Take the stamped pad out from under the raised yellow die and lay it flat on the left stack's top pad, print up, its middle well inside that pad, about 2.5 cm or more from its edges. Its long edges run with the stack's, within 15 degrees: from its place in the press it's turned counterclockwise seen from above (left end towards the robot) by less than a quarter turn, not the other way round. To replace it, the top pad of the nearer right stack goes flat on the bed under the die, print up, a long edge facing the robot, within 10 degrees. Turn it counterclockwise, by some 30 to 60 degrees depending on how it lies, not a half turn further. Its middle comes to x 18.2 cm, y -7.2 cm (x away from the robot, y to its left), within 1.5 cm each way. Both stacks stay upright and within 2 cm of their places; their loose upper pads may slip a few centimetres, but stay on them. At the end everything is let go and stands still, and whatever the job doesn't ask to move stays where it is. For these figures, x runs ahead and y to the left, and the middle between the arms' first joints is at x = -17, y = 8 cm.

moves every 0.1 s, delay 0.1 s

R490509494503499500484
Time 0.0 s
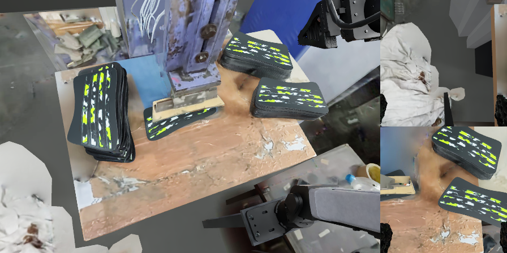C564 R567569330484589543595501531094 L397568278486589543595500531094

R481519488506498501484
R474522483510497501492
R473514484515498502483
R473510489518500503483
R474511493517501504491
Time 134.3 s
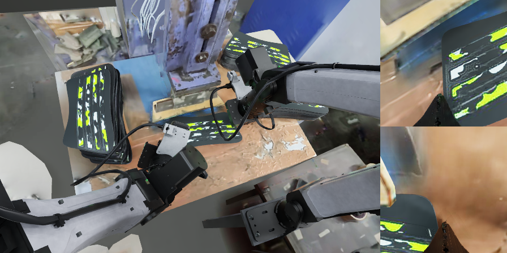C564 R551644324495598518594499534000 L502643304501563578596521482000

R500502480495493500500 L517500482499502494500
R500502479495493500500 L517500481499502494500
R500502479495493500500 L517500482498502494500
R500502481494495500500 L516500485497503495500
R500502483494496500500 L516500487497504495500
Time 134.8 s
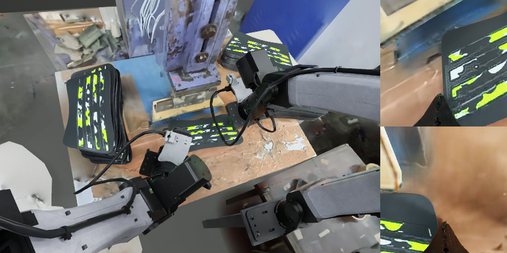C564 R551644322495598518593498537000 L502643301500561579597521484000

R500502483494496500500 L516500488497504495500
R500502483494496500500 L516500488497504495500
R500502483494496500500 L515501488497504495500
R500502483494497501500 L515500489497504495500
R500502485495498501500 L515500490497504495500
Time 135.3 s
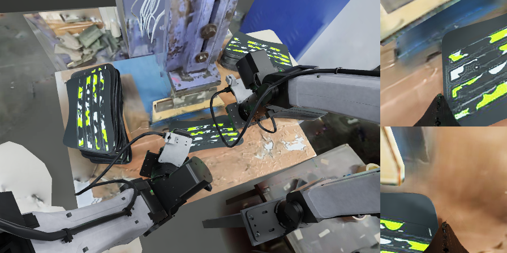C564 R551645321495598517592498539000 L503643300499561579597521485000

R499502488495499501500 L515500490497505495500
R498502492496499501500 L515500491497505495500
R497502494497499502500 L515500491497505495500
R497502495497499502500 L515500491497505495500
R497502496 L514501492497504496500
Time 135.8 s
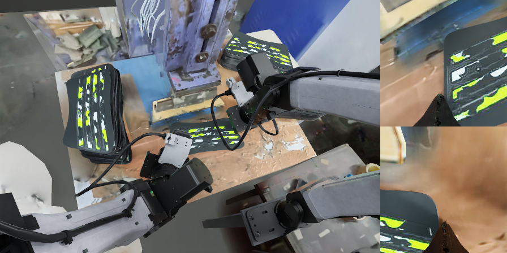C564 R552645319495599515591498540000 L503643300500561579597520485000

R497502496 L514500492497504496500
R497502496 L514500493497504495500
R497502496 L514500493497504496500
R498502496 L514500493497504496500
R498502496 L514500493497504496500
R497502496 L514500493497504496500
R497501496 L514500493497505496500
R498501496 L514500493497505496500
R498502496 L514500493497505496500
R498502494498499502500 L515500489497503496500
R498502493498498501500 L516501485498502496500
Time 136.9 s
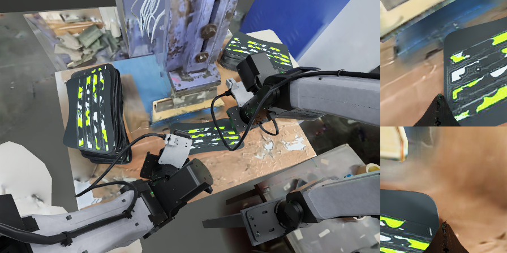C564 R552645319495599515591498541000 L503643300499561579597520485000

R499502491498497501500 L517501482498501496500
R499502490498496501500 L518501481498501495500
R499502489498495501500 L518501481498500495500
R499502489498495501500 L518501482498500495500
R499502489498495501500 L519501481498499495500
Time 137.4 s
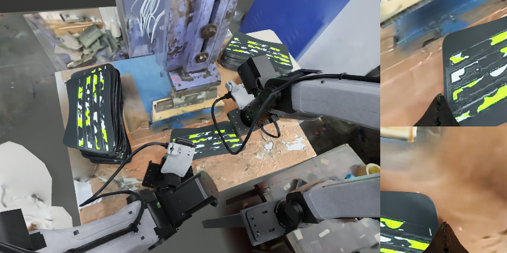C564 R552645317494599514589499545000 L504643294497560580597521488000

R500502489498494500500 L519501481497498495500
R500502489499494500500 L520501481497498495500
R500502490499494500500 L520501483497497495500
R501502490499494500500 L519501484498496495500
R502502491499494499500 L518502486499495495500
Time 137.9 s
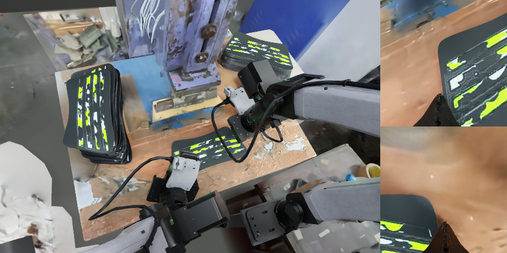C564 R551645313492599512586501551000 L507643286494561579597521491000

R503502491499494499500 L517502487500494495500
R503502491499494498500 L517501487500494495500
R504502490499494498500 L517502487500493494500
R504502490500494498500 L517502486500493494500
R505502490500494498500 L517502487500493494500
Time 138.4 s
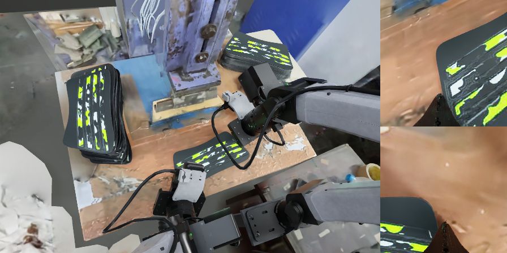C564 R551645310490599510581502558000 L509643280489561579598521497000

R505502490500494498500 L517502487500493494500
R505502491499495497500 L518502487500493494500
R506502491499495497500 L518502487500493494500
R506502491500495497500 L518502487500493495500
R506502490500494497500 L518502487501493494500
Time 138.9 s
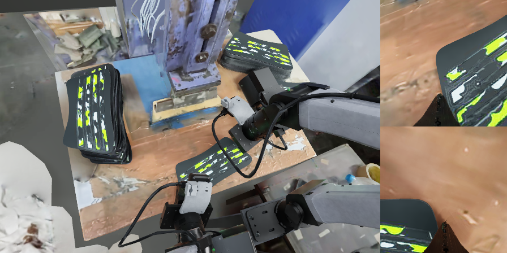C564 R551645307489599509577503564000 L512642274484561578598522503000

R507502490500494497500 L518502487501493494500
R507502491500495496500 L518502487501493494500
R507502491500495496500 L519502487501493493500
R507502491500495496500 L519502487501493493500
R508502491500495496500 L518502489501493493500
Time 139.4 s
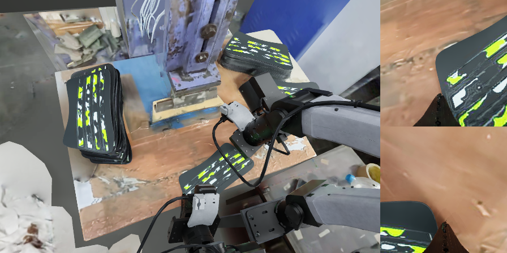C564 R550645303488599508571503570000 L515642268479561577597522509000

R508502492500496496500 L517502490501493493500
R508502493500497496500 L516502493501494494500
R508502496500498496500 L514502497502496494500
R509502496500498496500 L514501498502496494500
R509502496501498496500 L516497500504496494500
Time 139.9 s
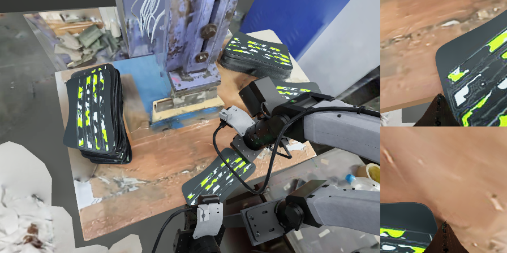C564 R550645301487599506568504574000 L516645263475564573597522514000

R509502496501498496500 L518494500505496494500
R509502496501498495500 L518492501506497494500
R509502498501499495500 L516491505507498494500
R509502500501500495500 L514490508507499494500
R509502501501501496500 L513490511507499495500
